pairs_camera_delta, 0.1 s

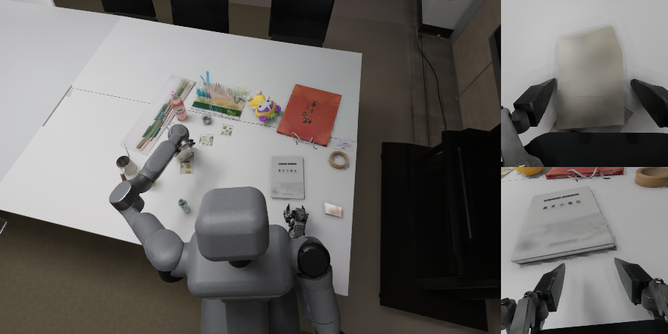R 218 189 1296, 12 -50 86, 99 11 -8, 62. L -374 -85 1492, -18 20 96, 81 -53 26, 88. Camera 1278, -2 -47 -88

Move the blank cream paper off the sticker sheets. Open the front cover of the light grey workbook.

R: position x=+1 y=-7 z=+16 rotation rx=+0.0 ry=+0.0 rz=-0.2 grip=-1 | L: position x=-2 y=+0 z=-2 rotation rx=-0.1 ry=+0.0 rz=+0.0 grip=-13
